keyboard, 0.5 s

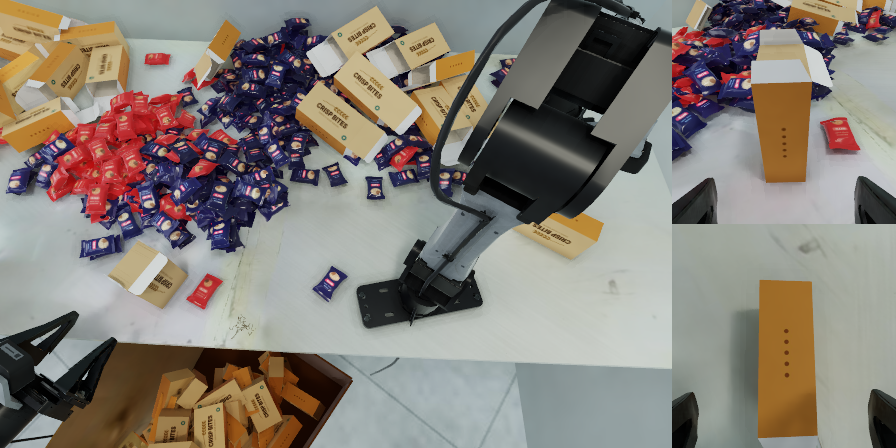R 360 481 297, 45 81 -39, -54 -10 -84, 86. L -334 504 78, 47 23 85, 87 3 -49, 68. Camera 599, 0 90 43, 100 0 0

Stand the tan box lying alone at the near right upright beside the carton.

R> x1
